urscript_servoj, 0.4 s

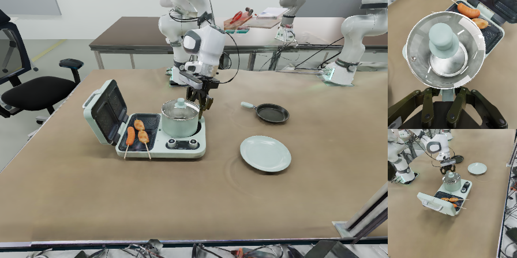R joints 0 6 10 -143 -37 152 92, 489 59 81, 17 -23 -96, -75 -66 3, 36. Camera 1247 35 619, -77 2 -64, 2 100 0
servoj([-0.0044, 0.1081, 0.1806, -2.5043, -0.6457, 2.6530, 1.6058])
rq_move(111)

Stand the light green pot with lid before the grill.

servoj([-0.0078, 0.0936, 0.1836, -2.5106, -0.6296, 2.6502, 1.5862])
rq_move(110)
